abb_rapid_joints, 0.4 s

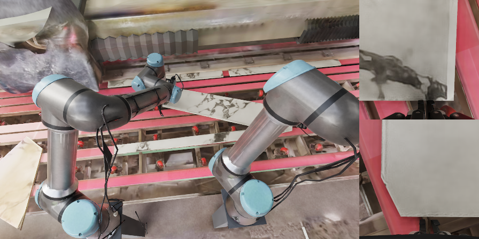R joints 29 -69 118 -139 -90 49, 363 -685 14, 0 -1 -100, 94 -34 0, 10. L joints 53 -53 90 -127 -90 -107, 615 10 15, 0 0 -100, -94 34 0, 6. Camera -105 -40 1002, 50 -3 -86, -11 -99 -2
T_ROB_R: MoveAbsJ [29.1,-69.2,117.8,-138.6,-90.2,48.9], vmax, fine, tool0;
T_ROB_R: g_MoveTo 9.8;
T_ROB_L: MoveAbsJ [53.2,-53.3,90.1,-126.9,-89.9,-106.7], vmax, fine, tool0;
T_ROB_L: g_MoveTo 6.1;

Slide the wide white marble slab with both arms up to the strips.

T_ROB_R: MoveAbsJ [29.5,-69.3,118.0,-138.7,-90.2,49.2], vmax, fine, tool0;
T_ROB_R: g_MoveTo 9.3;
T_ROB_L: MoveAbsJ [53.0,-53.1,89.9,-126.8,-89.9,-107.0], vmax, fine, tool0;
T_ROB_L: g_MoveTo 6.6;
